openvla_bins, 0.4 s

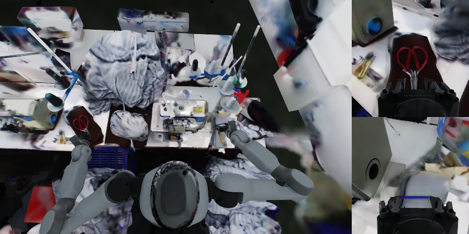R 328 55 1338, -13 -24 96, 98 -20 8, 68. L -650 117 1273, -40 -31 86, 83 -53 19, 42. Camera 1348, 1 -33 -94

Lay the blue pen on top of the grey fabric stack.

136 127 134 128 128 128 67 128 128 128 128 128 128 104
